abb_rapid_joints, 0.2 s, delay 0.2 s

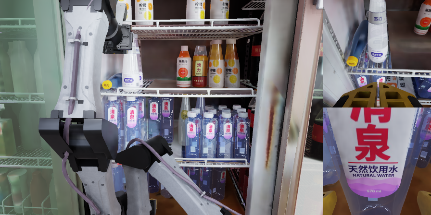R joints 59 144 50 72 65 19, 339 127 97, 98 -13 -17, -13 -99 2, 86. L joints 3 72 139 -87 1 0, 206 151 668, 94 4 -34, 4 -100 0, 0. Camera -432 -16 651, 97 7 -22, 8 -100 0
T_ROB_R: MoveAbsJ [58.5,144.5,49.7,72.3,64.6,19.3], vmax, fine, tool0;
T_ROB_R: g_MoveTo 85.7;
T_ROB_L: MoveAbsJ [3.0,71.7,138.8,-86.7,1.2,0.3], vmax, fine, tool0;
T_ROB_L: g_MoveTo 0.0;

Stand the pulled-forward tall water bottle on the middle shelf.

T_ROB_R: MoveAbsJ [56.9,144.9,51.2,72.5,63.1,17.5], vmax, fine, tool0;
T_ROB_R: g_MoveTo 85.9;
